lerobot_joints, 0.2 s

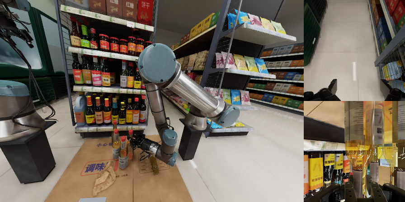R joints 179 -27 136 -109 -231 180, 43 -24 200, 64 77 0, -77 64 1, 29. L joints 108 -114 107 -111 -98 -163, 379 706 721, 47 0 -88, -2 -100 -1, 88. Camera -461 -26 641, 92 -23 -31, -21 -97 10
{"right_j1.pos": 178.9, "right_j2.pos": -26.7, "right_j3.pos": 135.7, "right_j4.pos": -109.2, "right_j5.pos": -231.5, "right_j6.pos": 180.3, "right_grip.pos": 33, "left_j1.pos": 108.2, "left_j2.pos": -113.8, "left_j3.pos": 107.5, "left_j4.pos": -110.8, "left_j5.pos": -98.5, "left_j6.pos": -162.8, "left_grip.pos": 100}

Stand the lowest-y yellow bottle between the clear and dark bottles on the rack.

{"right_j1.pos": 178.9, "right_j2.pos": -28.2, "right_j3.pos": 136.4, "right_j4.pos": -108.2, "right_j5.pos": -231.5, "right_j6.pos": 180.3, "right_grip.pos": 0, "left_j1.pos": 108.2, "left_j2.pos": -113.8, "left_j3.pos": 107.5, "left_j4.pos": -110.8, "left_j5.pos": -98.5, "left_j6.pos": -162.8, "left_grip.pos": 100}
